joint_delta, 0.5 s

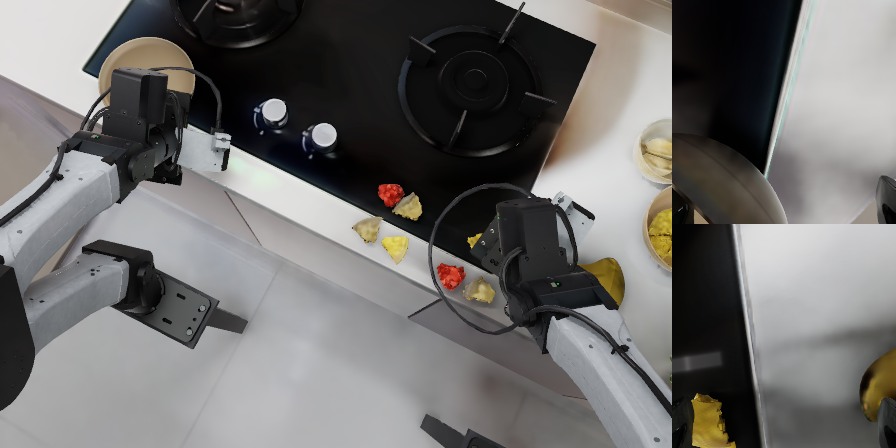R joints 36 89 47 -26 21 41, 299 -170 53, 50 -9 -86, -16 -99 1, 91. L joints 13 63 22 -17 -8 90, 240 390 37, 48 25 -84, -83 -19 -52, 90. Camera 44 10 813, 22 11 -97, 44 -90 0

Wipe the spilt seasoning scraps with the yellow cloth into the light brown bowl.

R537432528386514537482 L474389538335488478483
